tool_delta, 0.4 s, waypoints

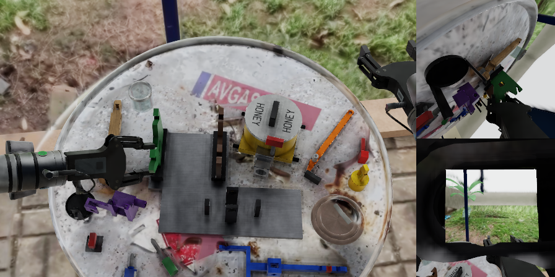R 273 592 501, -12 25 96, 99 -2 13, 66. L -106 760 409, 88 38 30, 3 -68 74, 38. Camera 846, 0 86 51, 100 0 0

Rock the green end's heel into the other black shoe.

L500500500502500497462
